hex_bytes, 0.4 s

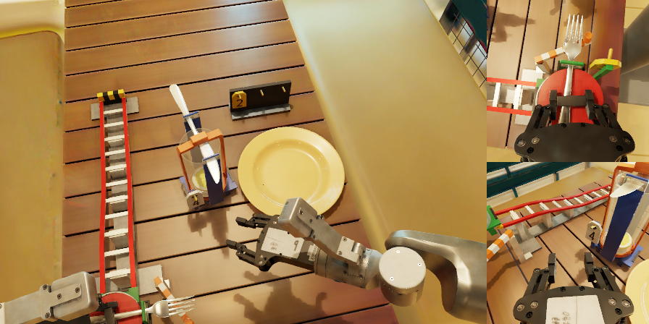R -4 664 241, -88 30 36, 38 0 93, 35. L -195 640 101, 60 77 21, 33 1 -94, 34. Camera 809, 0 87 50, 100 0 0

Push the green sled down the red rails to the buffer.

8008008008008008007B47FF77D818800800800FFF
